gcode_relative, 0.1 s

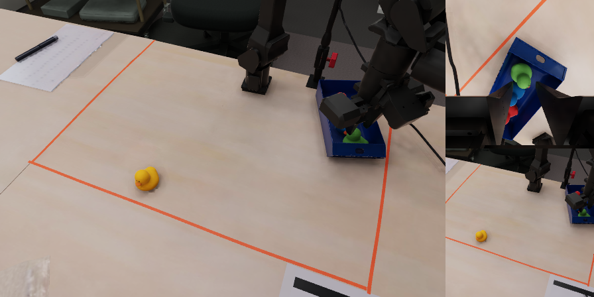R 133 238 59, -1 -1 -100, 69 -73 0, 37. Camera 614 130 500, -60 -22 -77, -32 95 -2

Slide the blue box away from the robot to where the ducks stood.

G91 G1 X-5.3 Y-8.7 Z4.7 A0.1 B0.1 C-3.5 S26.6
